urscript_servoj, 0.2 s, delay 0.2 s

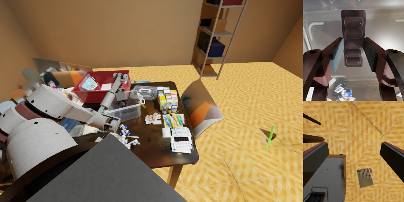R joints 112 -72 -80 -117 23 125 1, 447 -400 165, 27 3 -96, 1 -100 -3, 78. L joints -112 -69 70 -75 -11 104 -33, 522 724 42, 0 -1 -100, 84 -55 0, 34. Torso joints 631. Base. Head 40 41. Camera 100 34 806, 56 49 -67, 64 -77 -2
servoj([1.9624, -1.2566, -1.4044, -2.0414, 0.3932, 2.1857, 0.0210]) # right
rq_move(0) # right
servoj([-1.9595, -1.2038, 1.2222, -1.3153, -0.1951, 1.8109, -0.5696]) # left
rq_move(144) # left
set_torso([0.631])
set_base([0.000, 0.000, 0.0000])
set_head([0.6999, 0.7215])

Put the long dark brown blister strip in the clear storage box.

servoj([-1.9456, -1.2106, 1.2222, -1.2730, -0.1947, 1.7558, -0.5668]) # left
rq_move(100) # left
set_base([0.000, 0.000, 0.0004])
set_head([0.6981, 0.7200])
